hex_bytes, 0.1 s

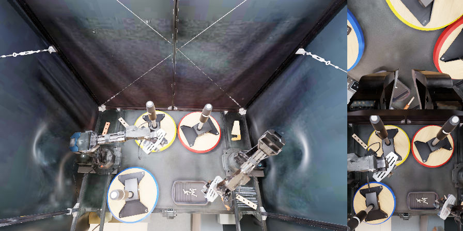R 208 1093 28, -42 90 -7, 60 34 72, 19. L -58 966 251, 23 97 -5, 63 -11 77, 19. Camera 1240, 2 90 43, 100 -2 0

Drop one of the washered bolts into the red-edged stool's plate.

7D17C98AD79D7E0748B4C800800800800800800B2A
